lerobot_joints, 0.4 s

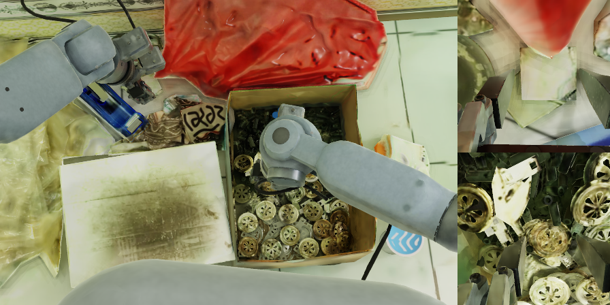R joints -26 65 -54 80 123 -21 64, 328 -52 26, -2 2 -100, -8 -100 -2, 49. L joints 17 -56 55 -52 -31 27 27, 523 228 13, 19 -19 -96, -85 -53 -7, 58. Camera 98 13 1178, 24 2 -97, 10 -100 0
{"right_j1.pos": -26.5, "right_j2.pos": 65.4, "right_j3.pos": -53.6, "right_j4.pos": 79.9, "right_j5.pos": 123.2, "right_j6.pos": -21.0, "right_j7.pos": 63.9, "right_grip.pos": 48, "left_j1.pos": 16.8, "left_j2.pos": -55.9, "left_j3.pos": 54.8, "left_j4.pos": -52.2, "left_j5.pos": -31.5, "left_j6.pos": 27.2, "left_j7.pos": 27.2, "left_grip.pos": 57}

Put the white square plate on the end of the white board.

{"right_j1.pos": -26.5, "right_j2.pos": 65.6, "right_j3.pos": -53.6, "right_j4.pos": 79.8, "right_j5.pos": 123.3, "right_j6.pos": -20.6, "right_j7.pos": 64.0, "right_grip.pos": 31, "left_j1.pos": 17.0, "left_j2.pos": -55.7, "left_j3.pos": 55.0, "left_j4.pos": -52.6, "left_j5.pos": -31.4, "left_j6.pos": 27.2, "left_j7.pos": 26.8, "left_grip.pos": 38}
